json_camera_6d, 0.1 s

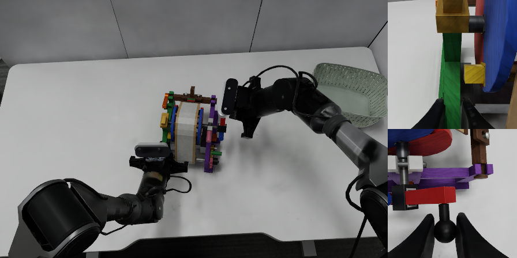R 102 -42 802, -38 11 92, 17 -97 19, 17. L -78 47 857, 11 -56 82, 99 10 -6, 12. Camera 861, -2 -43 -90
{"right": {"position": [0.102, -0.042, 0.802], "rotation": [-0.909, -0.231, -0.348, 0.173, -0.966, 0.191], "gripper": 0.017}, "left": {"position": [-0.078, 0.047, 0.857], "rotation": [0.043, -0.824, -0.565, 0.993, 0.095, -0.064], "gripper": 0.012}}

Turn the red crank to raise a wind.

{"right": {"position": [0.098, -0.017, 0.776], "rotation": [-0.909, -0.224, -0.351, 0.168, -0.969, 0.182], "gripper": 0.000}, "left": {"position": [-0.078, 0.047, 0.856], "rotation": [0.042, -0.824, -0.565, 0.993, 0.095, -0.064], "gripper": 0.000}}
